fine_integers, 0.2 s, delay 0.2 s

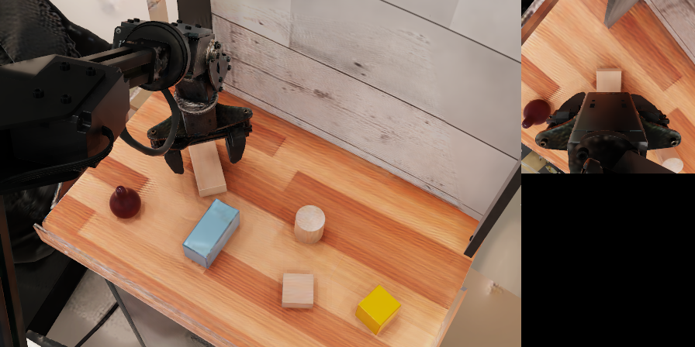R 318 81 40, 1 0 -100, 70 -71 1, 51. Camera 29 -154 631, 43 25 -86, 50 -86 0
31834,8089,3957,29020,11919,85,5136

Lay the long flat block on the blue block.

31843,8096,1689,28966,11999,25,2020
